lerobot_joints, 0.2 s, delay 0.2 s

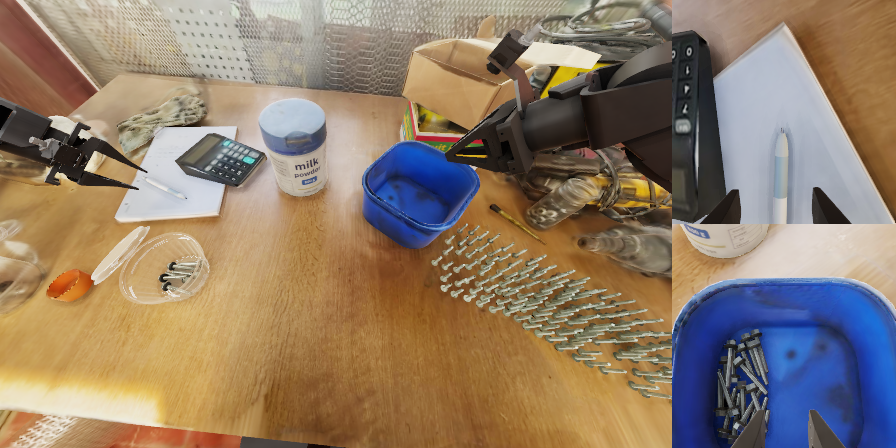R joints -58 57 54 -127 -78 -12 65, 495 -149 191, 41 52 -75, 78 -62 0, 20. L joints 75 -81 -79 94 -17 -62 40, 479 422 110, 20 -51 -84, -86 31 -39, 33. Torso joints 124. Base. Camera 218 26 410, 52 2 -85, 6 -100 1
{"right_j1.pos": -58.1, "right_j2.pos": 56.9, "right_j3.pos": 54.4, "right_j4.pos": -127.2, "right_j5.pos": -77.8, "right_j6.pos": -11.9, "right_j7.pos": 65.2, "right_grip.pos": 20, "left_j1.pos": 75.3, "left_j2.pos": -81.1, "left_j3.pos": -79.1, "left_j4.pos": 94.0, "left_j5.pos": -17.0, "left_j6.pos": -62.4, "left_j7.pos": 40.1, "left_grip.pos": 33, "t1.pos": 123.9, "forward.pos": 0.0, "left.pos": 0.0, "turn_left.pos": 0.0}

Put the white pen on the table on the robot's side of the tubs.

{"right_j1.pos": -58.1, "right_j2.pos": 56.9, "right_j3.pos": 54.4, "right_j4.pos": -127.2, "right_j5.pos": -77.8, "right_j6.pos": -11.9, "right_j7.pos": 65.2, "right_grip.pos": 20, "left_j1.pos": 73.4, "left_j2.pos": -75.2, "left_j3.pos": -74.6, "left_j4.pos": 87.9, "left_j5.pos": -28.4, "left_j6.pos": -66.1, "left_j7.pos": 47.1, "left_grip.pos": 34, "t1.pos": 123.9, "forward.pos": 0.0, "left.pos": 0.0, "turn_left.pos": 0.0}
